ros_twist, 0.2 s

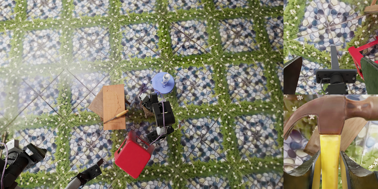R 234 -344 270, 41 24 -88, 39 -92 -7, 27. L 273 350 686, 46 -1 -89, 1 -100 2, 87. Camera 165 -240 1483, 15 -8 -99, -49 -87 0

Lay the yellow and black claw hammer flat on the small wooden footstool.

right_twist: {linear: {x: -0.047, y: 0.016, z: -0.104}, angular: {x: 0.00, y: 0.05, z: -0.22}}
right_gripper: {position: 0.000}
left_twist: {linear: {x: 0.000, y: 0.000, z: 0.000}, angular: {x: 0.00, y: 0.00, z: 0.00}}
left_gripper: {position: 0.087}
